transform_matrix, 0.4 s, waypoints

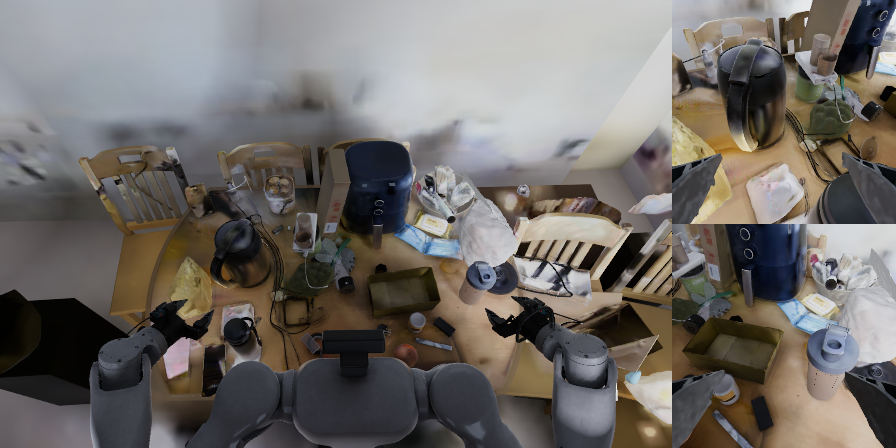R 249 -396 303, 75 32 -58, 38 -93 -2, 82. L 249 403 305, 75 -32 -57, -37 -93 3, 83. Camera -148 17 1300, 55 2 -83, -1 -100 -2
right matrix: 0.538 0.378 0.753 0.249 0.207 -0.926 0.317 -0.396 0.817 -0.015 -0.576 0.303; gripper: 0.082
left matrix: 0.543 -0.368 0.755 0.249 -0.189 -0.929 -0.317 0.403 0.818 0.030 -0.574 0.305; gripper: 0.083

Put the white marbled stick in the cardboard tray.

right matrix: 0.583 0.428 0.691 0.255 0.268 -0.904 0.333 -0.386 0.767 -0.009 -0.642 0.283
